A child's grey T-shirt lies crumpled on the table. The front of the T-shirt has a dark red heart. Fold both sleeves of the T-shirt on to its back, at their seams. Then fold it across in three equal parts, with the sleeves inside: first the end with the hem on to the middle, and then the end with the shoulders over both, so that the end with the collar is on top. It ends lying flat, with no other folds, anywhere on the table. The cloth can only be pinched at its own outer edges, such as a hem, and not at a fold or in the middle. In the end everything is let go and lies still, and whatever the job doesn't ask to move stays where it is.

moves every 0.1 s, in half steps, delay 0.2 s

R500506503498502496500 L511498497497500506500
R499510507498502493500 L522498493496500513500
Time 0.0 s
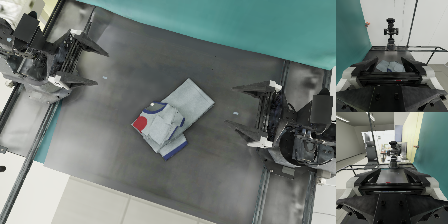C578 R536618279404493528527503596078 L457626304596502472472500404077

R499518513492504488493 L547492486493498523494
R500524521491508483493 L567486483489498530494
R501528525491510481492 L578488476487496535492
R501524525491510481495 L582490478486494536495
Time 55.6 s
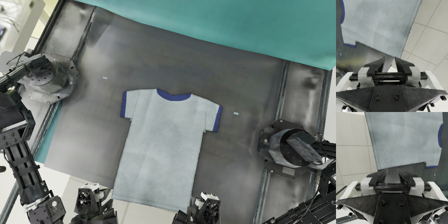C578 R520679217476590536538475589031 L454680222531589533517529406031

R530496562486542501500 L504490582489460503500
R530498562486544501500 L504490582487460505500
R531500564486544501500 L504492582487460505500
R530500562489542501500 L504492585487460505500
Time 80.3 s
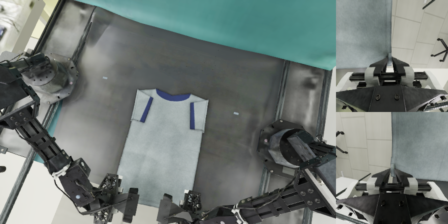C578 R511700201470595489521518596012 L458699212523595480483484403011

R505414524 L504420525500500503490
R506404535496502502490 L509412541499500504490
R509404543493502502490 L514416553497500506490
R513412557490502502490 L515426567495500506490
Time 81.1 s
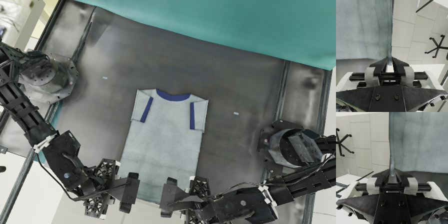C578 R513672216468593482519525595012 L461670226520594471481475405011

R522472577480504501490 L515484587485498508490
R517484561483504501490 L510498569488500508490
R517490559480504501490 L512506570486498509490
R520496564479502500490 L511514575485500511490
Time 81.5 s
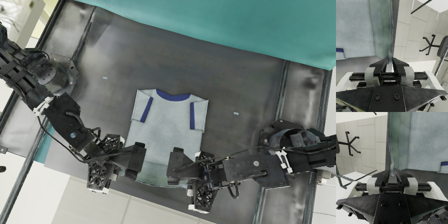C578 R516665230466590473519535592012 L464663240518591462481465408011

R517500559482502499490 L510516566486498509490
R516508560480504501490 L513522569485496508490
R518514560477502501490 L511532572483498509490
R515516557479504500490 L509534565483498509490
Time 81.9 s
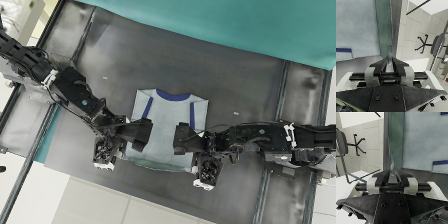C578 R519664241464586464517544588012 L466662252515587453481456412011

R516524560479504500490 L512538567482498511490
R515532557476502500490 L509546568481498512490
R514536550477502498490 L506544559482498514490
R514544547476502497490 L504554558482496514490
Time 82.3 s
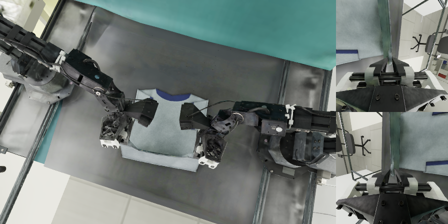C578 R522666253462580455515554583012 L469664263513581443479446419011

R515556546474500498490 L503570557479498514490
R513552539474502498490 L502570548481498515490
R513558539474502498490 L502578548480496517490
R513564536473502500490 L499584545480498517490
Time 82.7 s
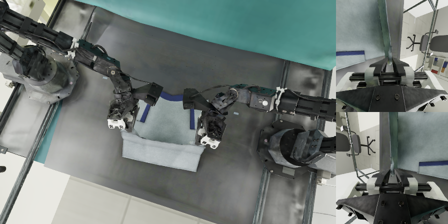C578 R524673263460574446515563576012 L471670273512574434480437425011

R511558529474502498490 L495578538482498516490
R510554522477502498490 L496574531484496515490
R508550512479500500490 L491570522484498515490
R505544510482500499490 L488568516485498513490
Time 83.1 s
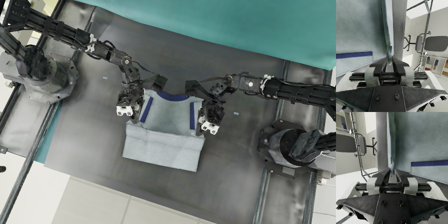C578 R526682269459567438514572568012 L473679280511567427481429432011

R500536508484502499490 L488560513488498513490
R499530507489500501490 L486552512489498512490
R500522503490500502490 L488540508492498512490
R500518503492500500490 L486538506492498512490
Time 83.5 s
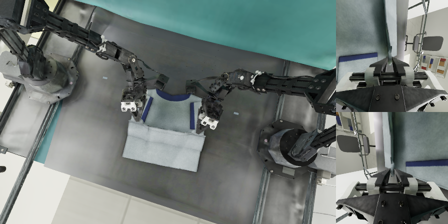C578 R527689272459563434514576563012 L474685282510563423482425437011

R499516501490500499490 L485538505492500512490
R500518500490500499490 L486538506492500512490
R501518501490500502490 L489538506492500509490
R501518501490500502490 L489536506492498509490
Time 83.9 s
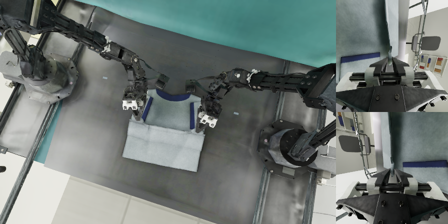C578 R527691273459561432513578562012 L474688283508561421483423439011

R500514500492500500490 L489530503493498507490
R499508499493500499490 L490524502495498509490
R500504494493500499490 L489522501495498509490
R501502496 L490520499496500510490
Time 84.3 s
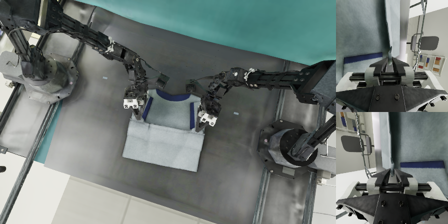C578 R527693274459559431512579560012 L474690284508559420483422440011

R501502496 L489520501498498509490
R500504494 L487518499496500507490
R498502496 L490514499497498506490
L492512500
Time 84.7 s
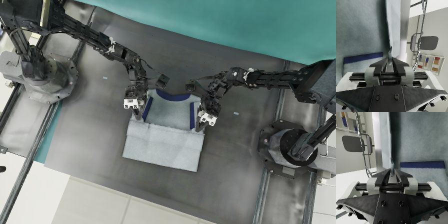C578 R527694273459558430513580559012 L474692284508559419484421441011

L493508499
L496504502
hold
hold
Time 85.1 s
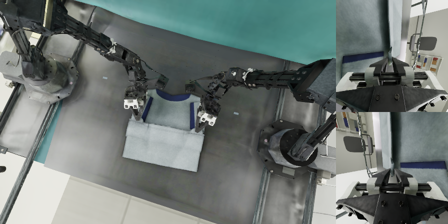C578 R527694273459557429513581558012 L473693284507558419486420442011

R500500500500500500514 L499502499500500500514
R500500500500500500508 L499500499500502500508
L499500499500502500505
hold
hold
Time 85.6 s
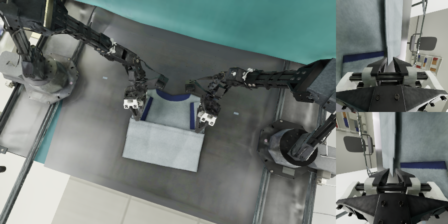C578 R527694273459557429513581558019 L472693284507558419486420441019

hold
R502492504500500500513 L500490503500500500513
R506486508500500500513 L502484510500500500513
R512466522504502498507 L503462524503498500508
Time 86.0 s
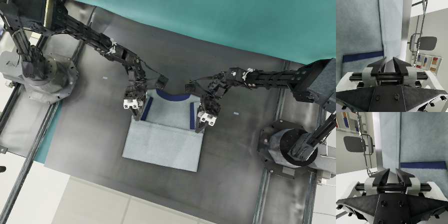C578 R527694273459557429512581558024 L472693284506558419486420442024

R517448537507504498500 L506442541506496497500
R512452549520506499500 L514448547517494491500
R507468549530506497500 L515466546526492489500
R502486545537506495500 L518484540536490487500
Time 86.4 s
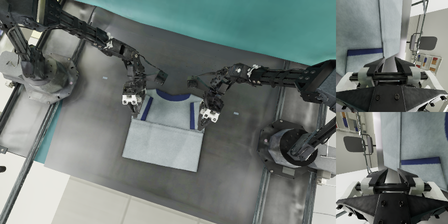C578 R529688278459560431515579560031 L472688290507561421488422438032

R499496545541508494500 L520494537540488488500
R497500545544508494500 L519500533540490488500
R495500541544508494500 L517500532540490488500
R495502538544506494500 L517500532542490487500
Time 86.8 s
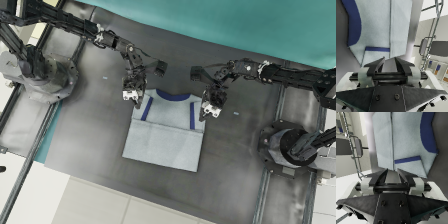C578 R530687287459575449521563575031 L475687297515577438489439422032

R496502537544506494500 L519498533542490487500
R499504537544508494500 L519498533542490487500
R498502538544508494500 L519498533540492485500
R498502538544508494500 L519498533540492485500
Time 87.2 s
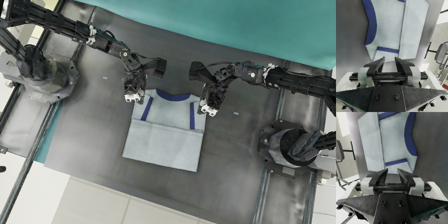C578 R529689294461587471526541588031 L477689303522589460493461408032

R498502538542506495500 L520498534542492484500
R496500540542506495500 L521496533542492484500
R497498536539506495500 L521494530538496485500
R497496527530504497500 L518492522529498489500
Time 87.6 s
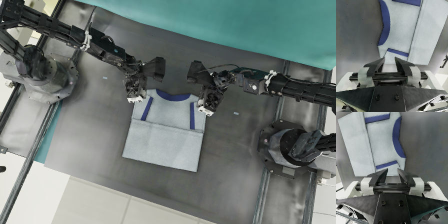C578 R529690301465593495532517593031 L479691310529595485499485401032

R497496521525502499500 L518492519524498489496
R498496520523502499500 L518492513521498489500
R495496517523502499500 L519492512519500491500
R494496516523502499500 L517494510519500491500
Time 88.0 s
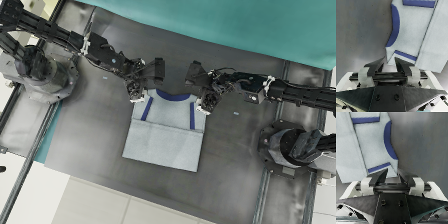C578 R530690306468594511535502594031 L480691314532595501502501400029

R493494510517500502500 L516496506512500492500
R495496512516500501500 L514496505512500492500
R496496513517500499500 L516496506514498494500
R495496509513500501500 L513496501511500494500
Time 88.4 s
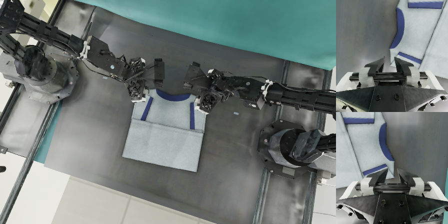C578 R529690309470593520537492593031 L481691317535593511504510401028

R494498500507498501500 L514494496505502494500
R494496497 L514492494
R496498496 L511494494
R497500494 L512494492
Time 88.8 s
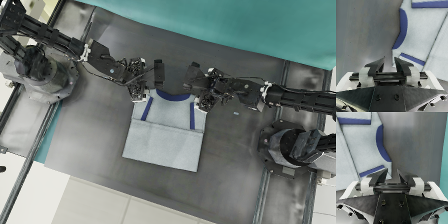C578 R529690310470592525537487592031 L482691318535592516504515401028

R496498496 L512494492
R496498499 L511496494
L507496495
L504496498
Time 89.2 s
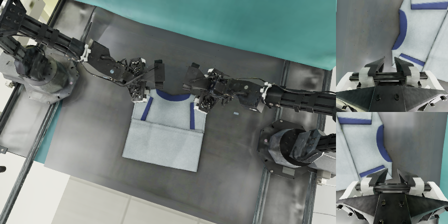C578 R529690310470592525537487592031 L483691317536592515504515401028

hold
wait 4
R497512497 L501514496
R497526494 L503526494500498500500
R497532494 L498534493
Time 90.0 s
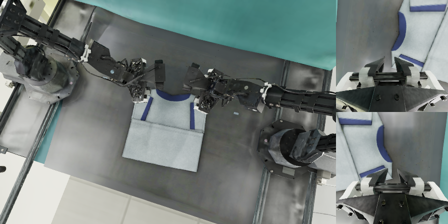C578 R528690310469592526537487592031 L483690317538591515505515401028

R501530496 L497524494
R501528499499498499500 L496522496
R503528497 L494524500500498503500
R503530497 L494524500
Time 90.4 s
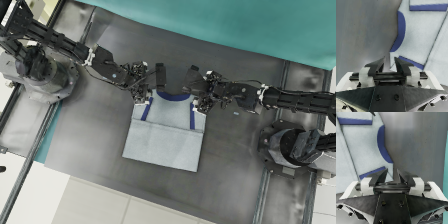C578 R527693309468591526537487592031 L484694316538591515505514401028

R504530498 L494524500
R503528500 L492524500
R504522498 L490520502
R504520498 L492516500
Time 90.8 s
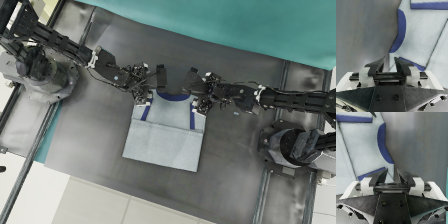C578 R527696309467591526536487592031 L485697316538591515507514401028

R506520497 L490516502
R506518497 L487516502
R504514498 L490512502
R504512498498500496486 L487510502502500504489
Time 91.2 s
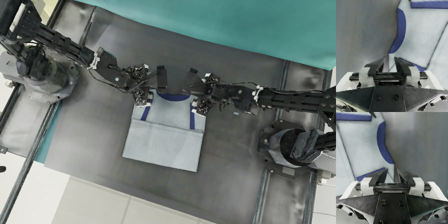C578 R527698309467591526536487592031 L485698316538591515506514401028

R504510498498500496486 L487510502502500504489
R504510498498500496492 L489510503502500504494
R504512498 L489510503
R503508500 L489508503
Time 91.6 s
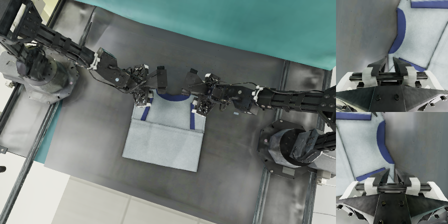C578 R528698309468591526536487592018 L485698315538591516506514401018

L492506503
L496502502
R497500500500500500482 L497502500500500500482
R497500500500500500482 L500500500500500500482
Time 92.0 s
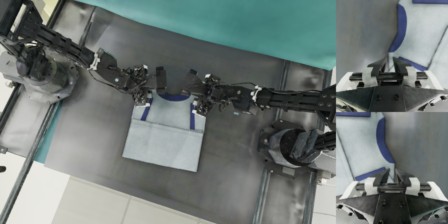C578 R528699309469592525536487592018 L484699316537592516506515401018

R499498501500500500489 L500500500500500500489
R499498501500498500489 L501498499499500499489
R499498501500500500489 L501498499499500499489
hold
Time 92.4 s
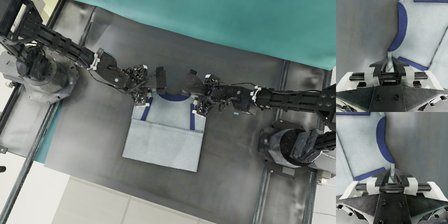C578 R528699309469592525536487592012 L483700316537592516506515401012

R497498503
hold
hold
hold
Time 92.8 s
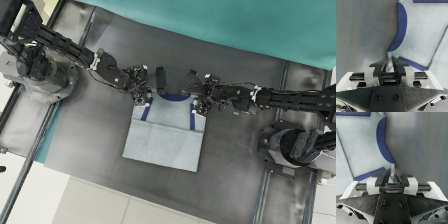C578 R528699309469592525536487592012 L483700316537592516506514401012

R500484497500500503490 L500484497500500497490
R500468492502498504490 L498468493500502494490
R498434482505496510490 L498432482499504486490
R496408472506496514490 L496408472499504483490
R495400455506494514490 L489402458501508482490
R496404445506492511490 L488402448502508480490
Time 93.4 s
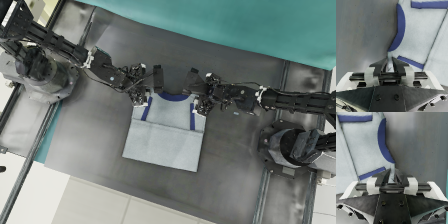C578 R527690307465590526536487592012 L483691313542589515505514401012

R497414432508490510490 L484410437505510483490
R496420427510490509490 L484414431506512484490
R495436422513488506490 L485430427508514485490
R494450424513488504490 L491440427511512485490
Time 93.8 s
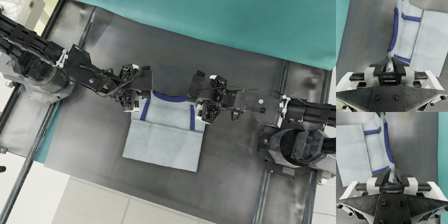C578 R525674296458586529534486593012 L479676303551585514501516401012

R497468438513490501490 L497454438511510488490
R494474438514490499490 L495460434511510488490
R494478432517490499490 L495462428512510490490
R493482434517490499490 L495468431514510491490
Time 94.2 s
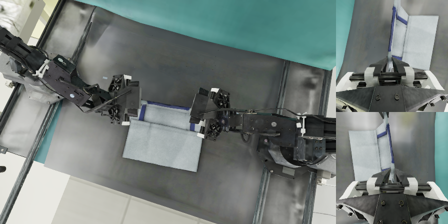C578 R523667284454583532530480593011 L476669292557581516496522403012

R488488433518488498490 L495484428517510494490
R487492431521490498490 L494494424520510493490
R486496436520490496490 L495496431517508494490
R484506434521490495490 L492502428518510495490
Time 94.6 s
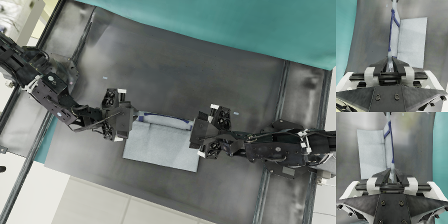C578 R522665272454580538525471592011 L474666280561577519490531406012

R484514434524492495490 L495508425521508495490
R486516438522492496490 L494510430521508495490
R486522438524490495490 L494520432522508496490
R486532438527492492490 L494528432524508495490
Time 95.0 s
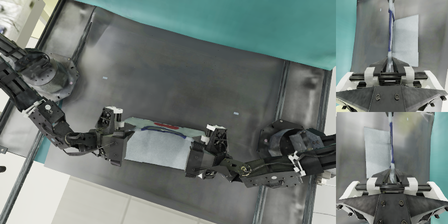C578 R519667259454577545519460589011 L472668268563574525485543411012

R487532445525494493490 L497526441521506495490
R488538448525494493490 L494534441522506496490
R488546451528494493490 L496542442525504496490
R488542457525494493490 L498538449525504496490
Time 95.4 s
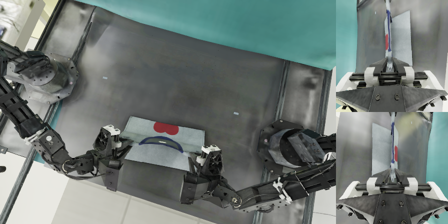C578 R517673249456572553514447584011 L470675258565569532481555418012

R493542464522494493490 L498536458522504496490
R493540475521498495490 L501532466520504496490
R495536482518498495490 L503530473517504496490
R495528485515498498490 L502524477514502496490
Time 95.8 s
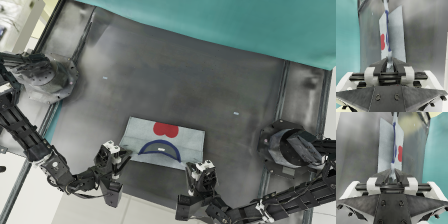C578 R516682242458567561509436576011 L469683251565564540479566428012

R495520487513498498490 L502516480511502497490
R495510493508498500490 L503506484507502495490
R497506494508498500490 L505502486506500497490
R498508496508500500490 L505502486506500497490
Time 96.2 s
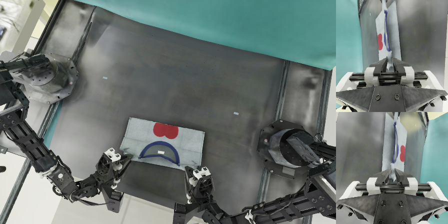C578 R515687239459564565506431572011 L468688248566561544478571433012

R498510493508500500490 L502504486506502497490
R498510493508498500490 L501504484504502496490
R497508494508498500490 L502504486504502496490
R498504496507498501490 L502500486
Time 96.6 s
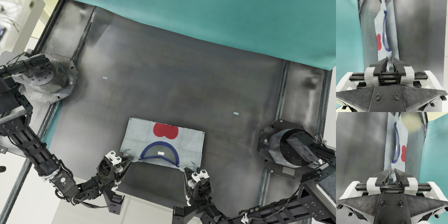C578 R515690238460562567505428569011 L468691247566560546477574436012

L504494490
R500496500 L505490491
R499494501 L505488494
R497494503 L504488493
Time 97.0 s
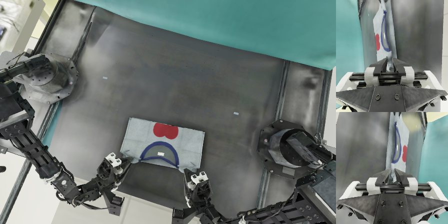C578 R515691237459561568504426568011 L468692246566559546477574437012

R500494500 L504490493
L503492494
L501494496
L501496499
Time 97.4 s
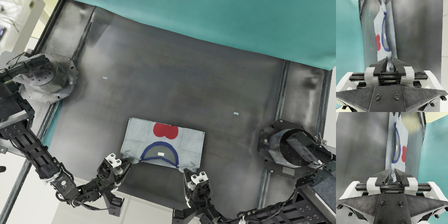C578 R515691238459560569504426567011 L469691246567558546478575437012

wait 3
R500498500500502500514 L500500500500500500514
R499498501500500500507 L500500500501500501507
hold
hold
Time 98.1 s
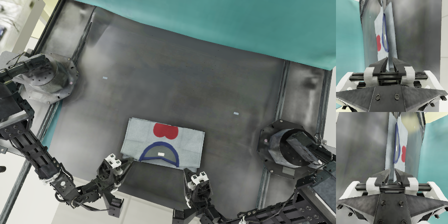C578 R515690238459559569504425567019 L469691245567558546478575437020

hold
hold
hold
R501494499500500500514 L499496499500498500514
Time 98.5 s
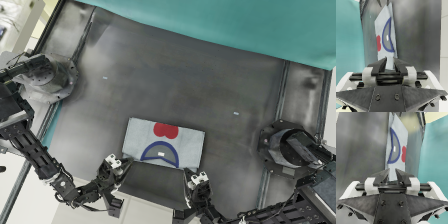C578 R515690238459560569504426567018 L469691245567558546478575438019

R503488494500500500514 L493490496500500500514
R512464481497500500508 L480466490499500501508
R518442468 L464444483499502501500
R527428465489496498500 L444422487489508506500
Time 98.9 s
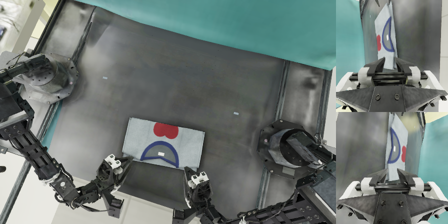C578 R516689237460560569504425567031 L467690245566558547477576439032

R532428467481492497500 L430414493482512511500
R536434476476490494500 L418422512480516517500
R542442484474488493500 L415428522480518519500
R543446485473486491500 L414434527478520521500
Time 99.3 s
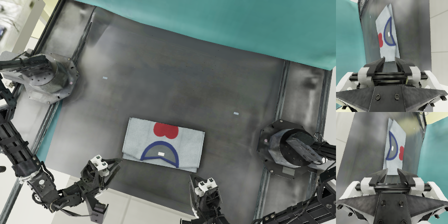C578 R520677232458566562500432573031 L456678244565565539469570435032

R543446482473486491500 L412436528480522522500
R542448484473486491500 L411440530480520522500
R542450484473488491500 L411442527480520522500
R533462487477490493500 L430456523484516518500
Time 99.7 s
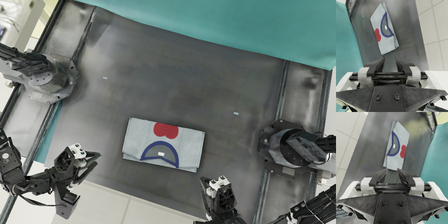C578 R527666229457577546491445583031 L441666248559577523452556433032

R525474490484492494500 L448468518488512513500
R514490494491494495500 L474488511495506506500
R506500497 L489496506
R503504500 L496504504
